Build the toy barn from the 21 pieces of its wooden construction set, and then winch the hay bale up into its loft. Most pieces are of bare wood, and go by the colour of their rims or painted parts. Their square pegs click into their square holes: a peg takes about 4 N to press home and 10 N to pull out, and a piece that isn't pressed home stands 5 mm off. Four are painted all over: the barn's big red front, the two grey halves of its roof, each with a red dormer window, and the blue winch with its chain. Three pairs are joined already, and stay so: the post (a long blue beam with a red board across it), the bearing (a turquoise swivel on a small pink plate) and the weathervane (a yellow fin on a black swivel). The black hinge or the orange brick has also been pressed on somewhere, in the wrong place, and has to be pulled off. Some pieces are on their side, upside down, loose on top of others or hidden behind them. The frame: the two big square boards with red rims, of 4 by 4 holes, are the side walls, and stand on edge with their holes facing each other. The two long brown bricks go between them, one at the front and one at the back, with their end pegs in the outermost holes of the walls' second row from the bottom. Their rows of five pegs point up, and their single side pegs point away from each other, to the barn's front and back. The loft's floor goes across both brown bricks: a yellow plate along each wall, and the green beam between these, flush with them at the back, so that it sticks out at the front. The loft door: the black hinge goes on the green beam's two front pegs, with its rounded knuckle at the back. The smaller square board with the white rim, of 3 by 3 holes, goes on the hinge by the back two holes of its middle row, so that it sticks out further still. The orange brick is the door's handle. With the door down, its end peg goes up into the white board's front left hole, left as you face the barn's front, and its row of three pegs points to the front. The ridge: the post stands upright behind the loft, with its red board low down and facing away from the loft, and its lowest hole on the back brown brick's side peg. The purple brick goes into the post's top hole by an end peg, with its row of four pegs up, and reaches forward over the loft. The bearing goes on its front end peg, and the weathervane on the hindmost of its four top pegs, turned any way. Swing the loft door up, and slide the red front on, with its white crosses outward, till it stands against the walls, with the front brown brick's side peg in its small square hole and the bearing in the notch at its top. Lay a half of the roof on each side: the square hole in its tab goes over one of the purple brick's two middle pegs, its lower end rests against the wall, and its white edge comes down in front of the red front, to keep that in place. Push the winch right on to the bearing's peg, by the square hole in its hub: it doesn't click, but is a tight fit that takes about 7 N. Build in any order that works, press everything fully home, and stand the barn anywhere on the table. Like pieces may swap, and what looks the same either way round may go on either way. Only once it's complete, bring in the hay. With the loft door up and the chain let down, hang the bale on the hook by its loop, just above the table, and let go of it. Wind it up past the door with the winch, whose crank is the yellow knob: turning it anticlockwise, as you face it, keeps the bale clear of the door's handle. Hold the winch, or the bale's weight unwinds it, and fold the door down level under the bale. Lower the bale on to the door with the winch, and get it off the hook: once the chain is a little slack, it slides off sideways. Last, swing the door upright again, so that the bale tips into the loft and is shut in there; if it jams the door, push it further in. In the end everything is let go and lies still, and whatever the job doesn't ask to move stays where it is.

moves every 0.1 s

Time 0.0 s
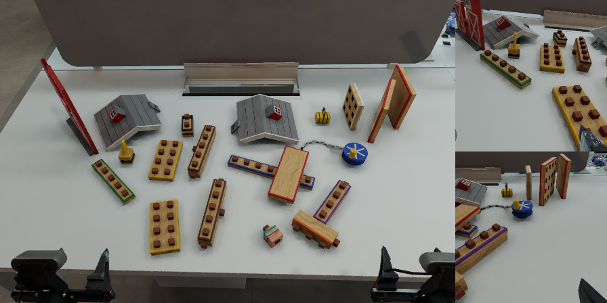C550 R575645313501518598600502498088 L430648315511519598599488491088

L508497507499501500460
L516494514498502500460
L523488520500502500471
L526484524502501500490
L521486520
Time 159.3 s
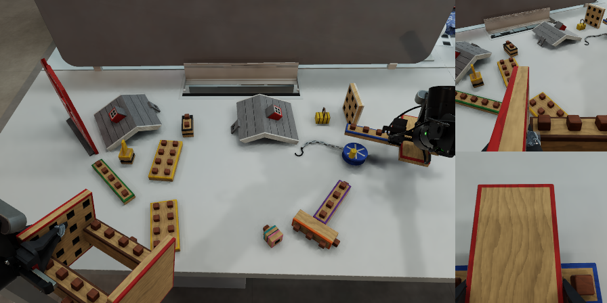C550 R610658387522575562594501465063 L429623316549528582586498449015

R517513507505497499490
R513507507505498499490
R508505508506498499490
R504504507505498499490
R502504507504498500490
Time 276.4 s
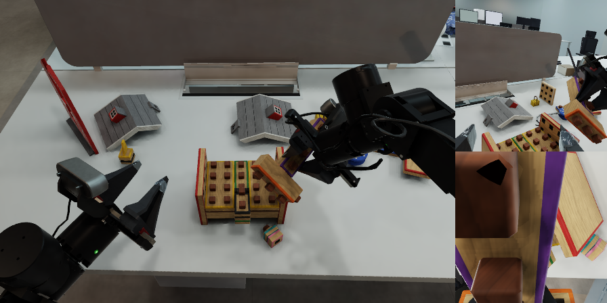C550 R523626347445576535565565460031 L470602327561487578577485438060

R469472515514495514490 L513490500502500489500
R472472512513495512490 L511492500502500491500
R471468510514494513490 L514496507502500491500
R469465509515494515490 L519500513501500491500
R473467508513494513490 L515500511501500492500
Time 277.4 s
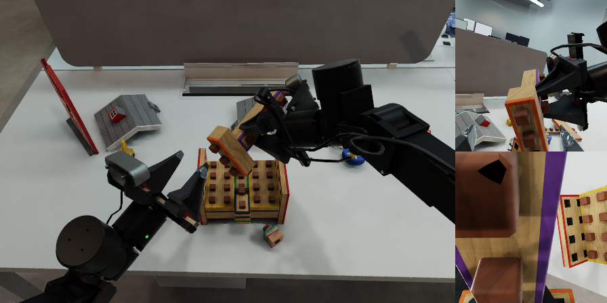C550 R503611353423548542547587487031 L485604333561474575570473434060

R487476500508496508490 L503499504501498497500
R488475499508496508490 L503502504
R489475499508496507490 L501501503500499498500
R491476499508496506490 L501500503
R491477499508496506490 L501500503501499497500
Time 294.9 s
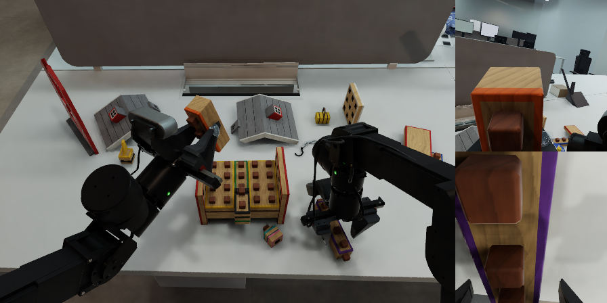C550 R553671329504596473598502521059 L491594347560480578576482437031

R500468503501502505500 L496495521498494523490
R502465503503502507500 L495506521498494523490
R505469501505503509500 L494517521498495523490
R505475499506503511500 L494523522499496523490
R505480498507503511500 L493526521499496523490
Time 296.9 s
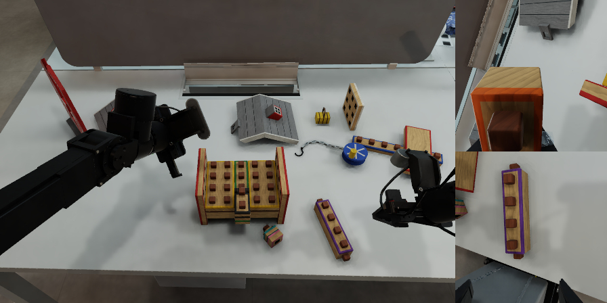C550 R568642326458586529591538518059 L469633375531562572531565431031

R502482498515499506500 L481526503492509519490
R502482498515499505500 L480525502492509519490
R502482498516498505500 L480524501491510518490
R502482497516498504500 L480524499491511518490
R501483496516498503500 L479524497490511517490
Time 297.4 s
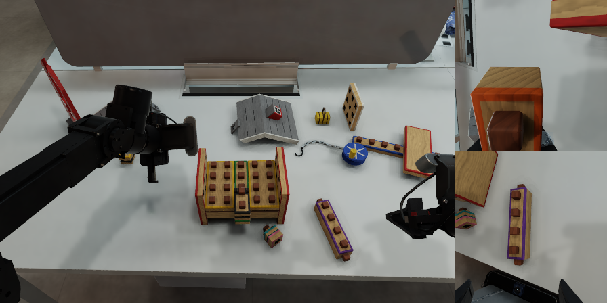C550 R571636324454576547589539525059 L459644376521577560501561421031

R501483496516498503500 L479524496489512516490
R501483496516498502500 L479523495489513515490
R500483496517498502500 L479522493488513515490
R500483495517497501500 L479522491488514514490
R500483495516497500500 L479521489487514513490
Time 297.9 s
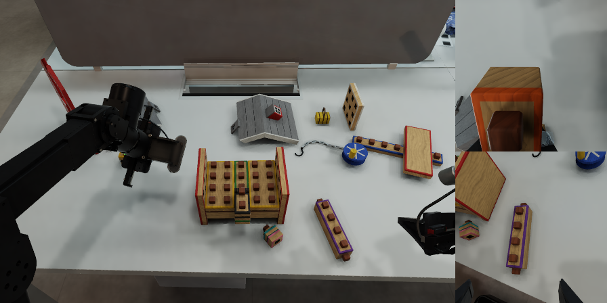C550 R573632320454564562589533532059 L449653375512590543472545415031

R499484494516497499500 L478521488487514512490
R499485494516497499500 L479520487486515511490
R499486494517497499500 L479519486486516510490
R499486493517497498500 L479518484485516509490
R498486493516496497500 L479517482485516508490
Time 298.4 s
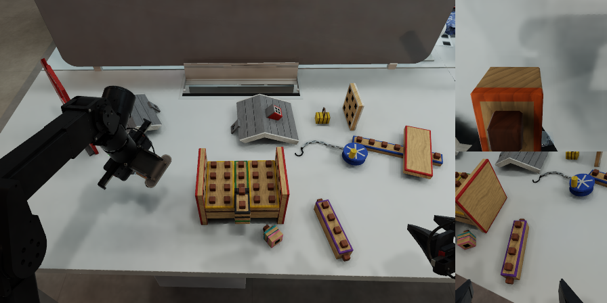C550 R575628316455550574589522539059 L438660371505597523447522418031

R498486493516496497500 L480516481484517507490
R497488493515497496500 L480516480484517505490
R496488493514497496500 L482515481485515504490
R497489496511497497500 L488511484488511502490
R497491497509497498500 L493511488492507501490
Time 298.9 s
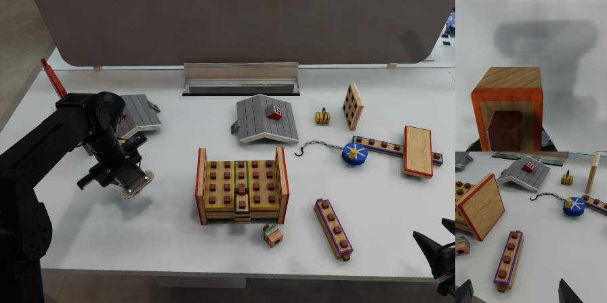C550 R575626313457540581590510542059 L430666365501600505429504429031

R497493497508497498500 L496512490494505501490
R496493497507497498500 L496513491494504500490
R496492498506497498500 L496513492495503500490
R496492498505497499500 L496512492495502500490
R497493498505497499500 L497511492495502500490
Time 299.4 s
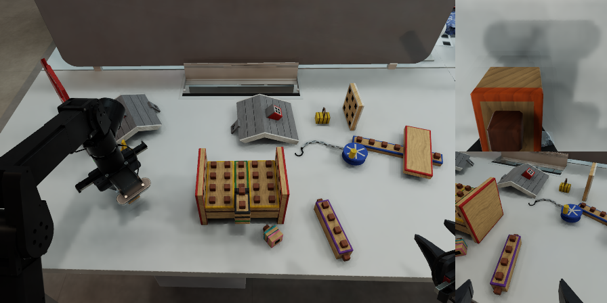C550 R575625312458536583590505543059 L429670364500600501425501433031

R496494498505497499500 L497510492495502500490
R496494498505497499500 L497510492495502500490
R497493499505497499500 L498508493496501500490
R497493500504498499500 L499505493497501500490
R496493500503498500500 L499503494
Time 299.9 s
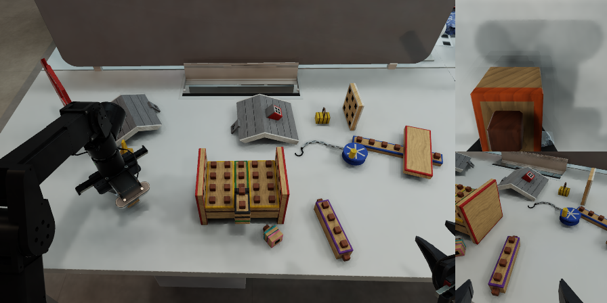C550 R575625311458534584590502544059 L428672363500600499424499435031

R497494500503498500500 L499502494
R497495500 L499502495
R498496500 L499502494
L499501495
L500501496
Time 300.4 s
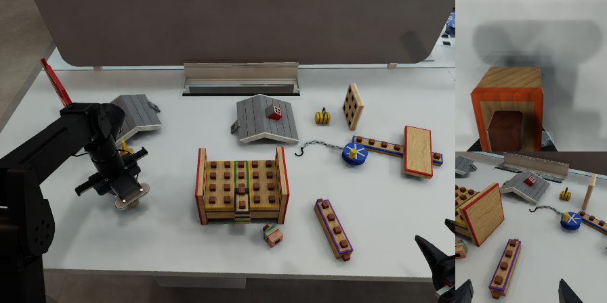C550 R575624311457533584589501545059 L428673363499600498424498435031

L500500498
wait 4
L500503500
L500506500
L500508499
L501509500
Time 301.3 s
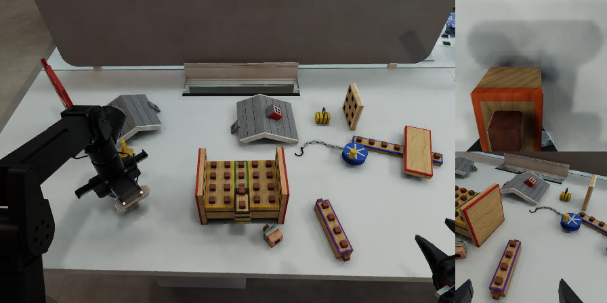C550 R574623311457532584589501545059 L428674361499600497424497435031

L501508501
L501505502
L501503501
L501502501
L500502501
L501502501
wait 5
L500500501500500500517
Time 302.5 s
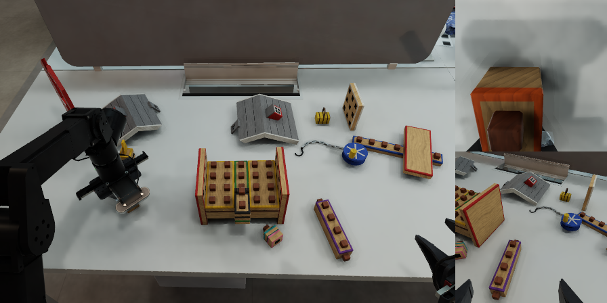C550 R574623311457532584589501546059 L428676362500600497424498435032

L500499501500500500517
L500486500500499500514
L500470499
L501462496501493503500
L501459493503488505500
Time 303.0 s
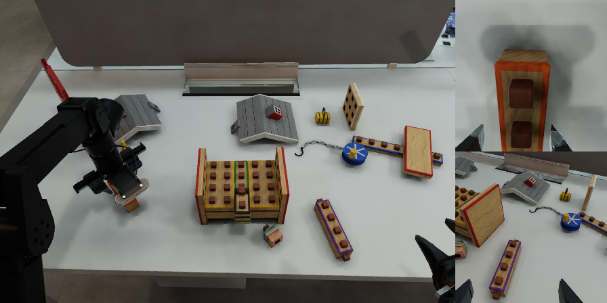C550 R574623311457532584589501546060 L428668363498600499427498431047

L501470493505483507500
L501482494506481508500
L500490495507479508500
L500491497508479507500
L500488498510479506500
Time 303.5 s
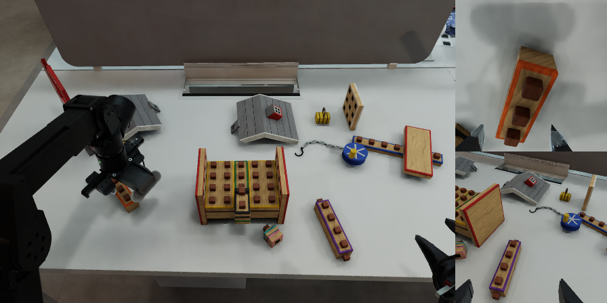C550 R574623311457532584589501546060 L430663360487599506450499413047

L499488497511479506500
L500488497512479505500
L500488498513479504500
L499487498513480504500
L499487497513480504500
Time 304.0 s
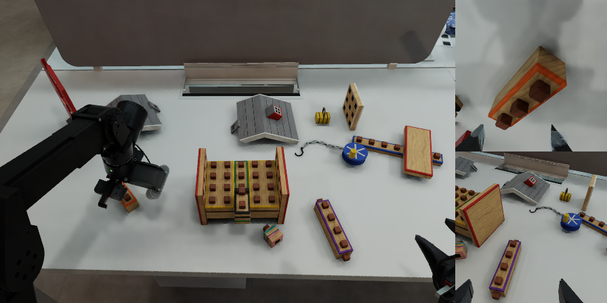C550 R574623311457532584589501546060 L431660359477596517478512403047

L499487497514480503500
L499487497515480502500
L499487497515480501500
L499487497516480501500
L499487496516481500500
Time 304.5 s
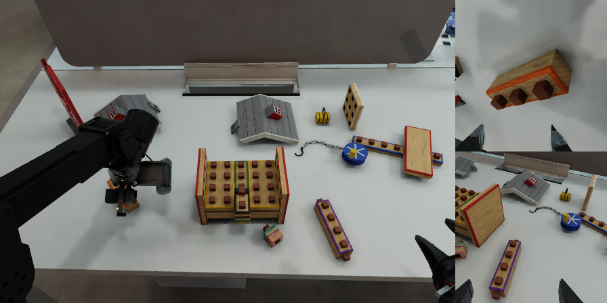C550 R574623311457532584589501546060 L433658356468590529506532405047

L499486496517481500500
L498485497517482499500
L498486497517482499500
L498486496518482498500
L498486495518482498500
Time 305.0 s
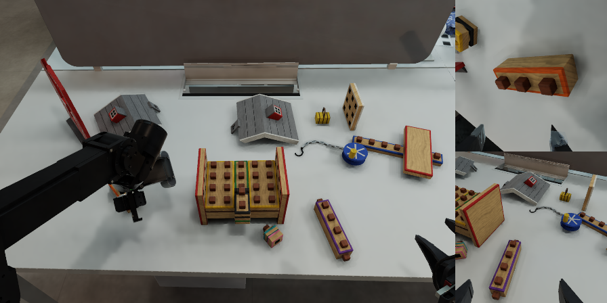C550 R574623311457532584589501546060 L434655354462583540531552420047

L498485495518483497500
L498485495519483497500
L497485495519483497500
L498485495519484496500
L497485494520484495500
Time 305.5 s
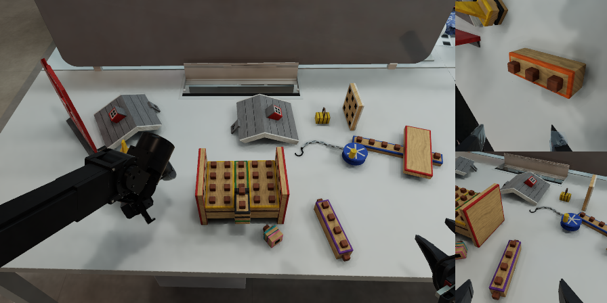C550 R574623311457532584589501546060 L435652351457575550551566445047

L497485494520484495500
L497485494520484495500
L497485494520485494500
L496485493520485494500
L496485493521486493500
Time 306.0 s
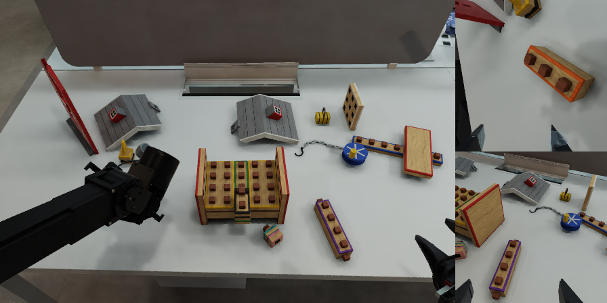C550 R574623311457532584589501546060 L435649348452565559567571476047

L496486492521486493500
L496485492521486493500
L496485492521487492500
L495486492521487492500
L495486492521487491500
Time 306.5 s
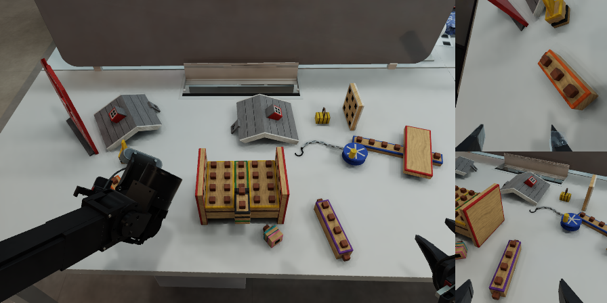C550 R574623311457532584589501546060 L435646345449554567577563509047

L495486491521488491500
L495486490521488491500
L495486490521488491500
L494487490521489491500
L494487490521489490500
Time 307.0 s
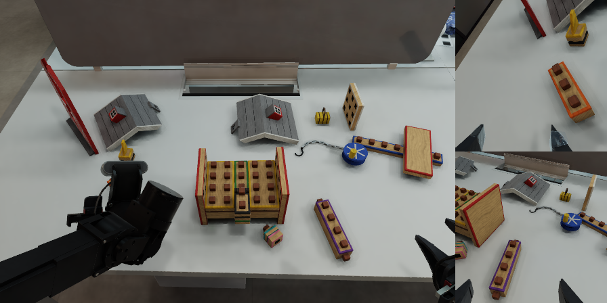C550 R574623311457532584589501546060 L435643340446543573583543536047

L497493494521489490500
L500499498521490490500
L505511505518491491500
L509520511516492492500
L511524512514494493500
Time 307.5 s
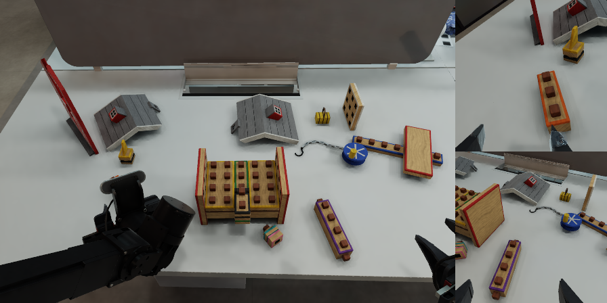C550 R574623311457532584589501546060 L438651343444534575583520553047

L509524511514494494500
L506523510513494495500
L504520508511495496500
L503515506510496497500
L500510505509496497500
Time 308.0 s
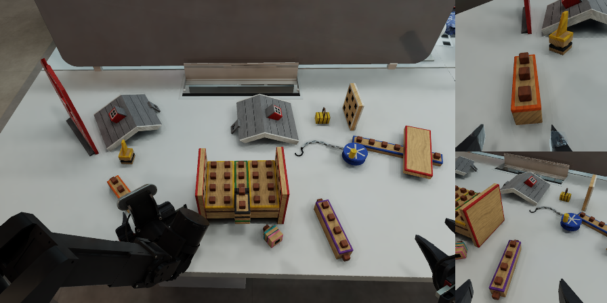C550 R574623311457532584589501546060 L442664347443529577581506558047

L497507504507496498500
L496505503506496499500
L496504502505497500500
L495502501505497500500
L495501501504497500500
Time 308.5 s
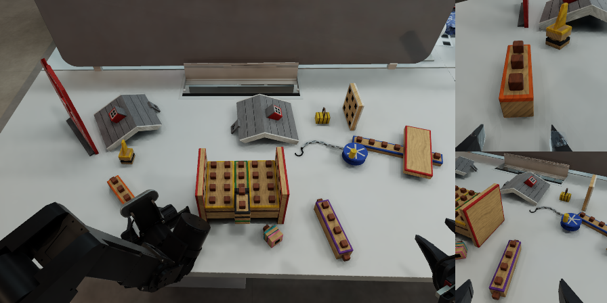C550 R574623311457532584589501546060 L443669349443527578581499559047

L496501501504497501500
L496501501503497501500
L496500501503497501500
L495497500503497501500
L496494500503497501500
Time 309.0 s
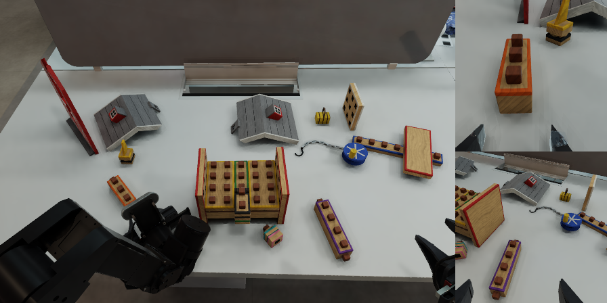C550 R574623311457532584589501546060 L443672349443526578580498560047

L496494499502497502500
L496494499502498502500
L495495499502498502500
L497496499
L498497500
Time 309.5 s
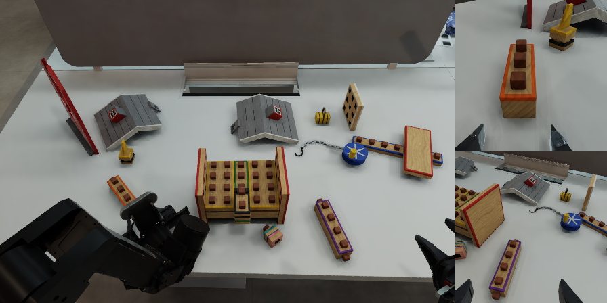C550 R574623311457532584589501546060 L442671349441524577579497561047

L499498500
hold
hold
L494501507
L489504513
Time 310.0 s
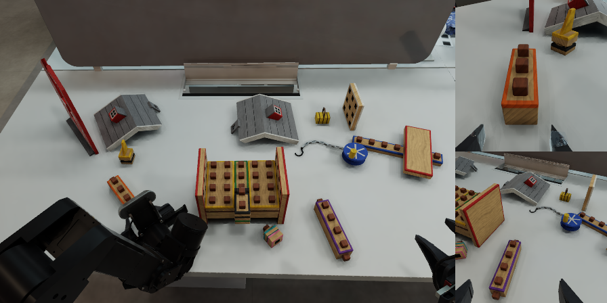C550 R574623311457532584589501546060 L440670351440523577578497562047

L488506516499500500500
L496506510
L498505509
L497505509
L497505509
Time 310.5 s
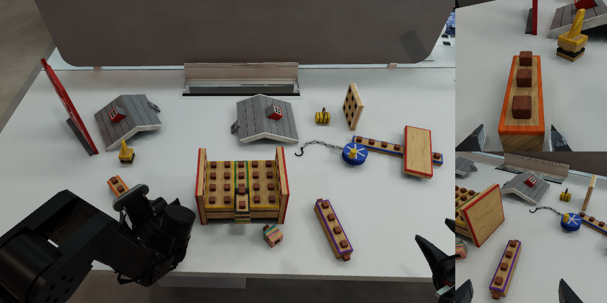C550 R574623311457532584589501546060 L436671355439523576578498563047

L498505508
L499505508
L498505508500501499500
L498504508
L500504506
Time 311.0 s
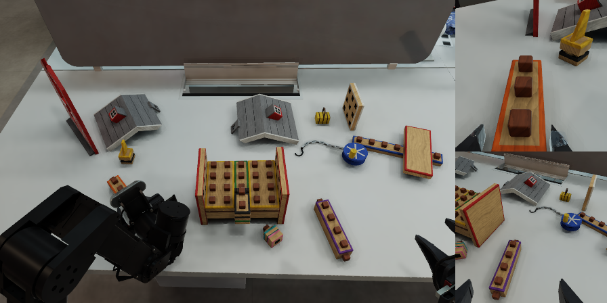C550 R574623311457532584589501546060 L433672358438522576577498564047

L502503504
L503503503
L503503502
L502503502
L502503502
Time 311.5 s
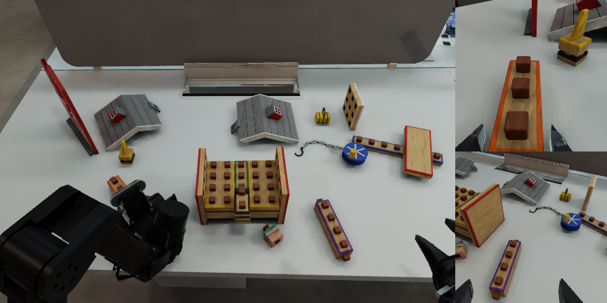C550 R574623311457532584589501546060 L434673358439523576578498563047

L502502501
L501502501
hold
L501500500500500500460
L500500500500500500460
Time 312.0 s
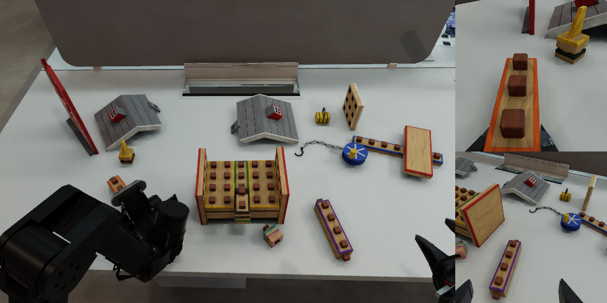C550 R574623311457532584589501546060 L434673359440523576578498562032

L500500500500500500468
L500500500500500500470
L500500500500500500470
L500500500500500500470
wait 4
R506498509498501499486
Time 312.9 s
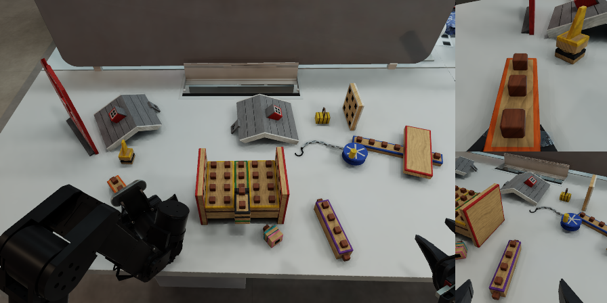C550 R574623312456533584589501546056 L434673359440523576578498562031

R512497518497503499486
R519496527497505498493
R521496532497506497500
R520495532498505497500
R519496533498506497500
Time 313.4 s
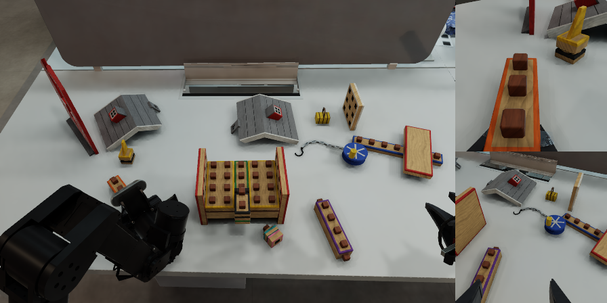C550 R582621325461538584591502542046 L434673359440523576578498562031

R518498534499506497500
R519498536499506497500
R513498523500505498500
R512499524500505497500
R512501531500505498500
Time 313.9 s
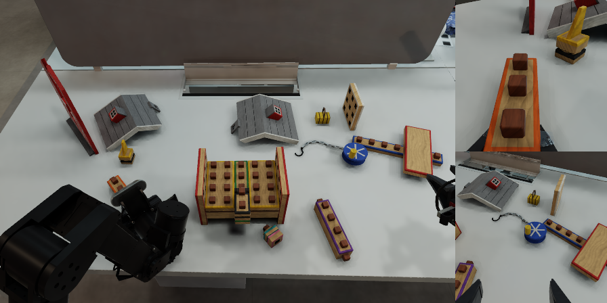C550 R588621339466540585593500537046 L434673359440523576578498562031

R515502537500506498500
R511499524501505498500
R509500525501505498500
R509502532501506498500
R511505537501507498500
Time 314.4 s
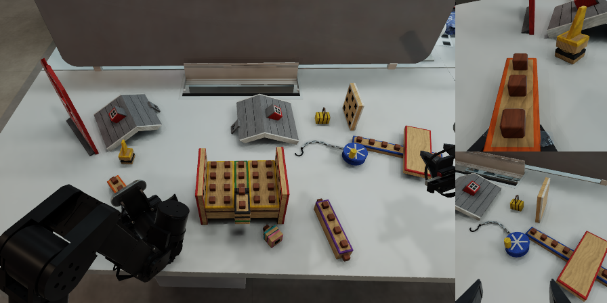C550 R591624353472542587595499531046 L434673359440523576578498562031

R509501524502505498500
R508501525502505499500
R506503532502506499500
R506507538502507499500
R506503524502505499500
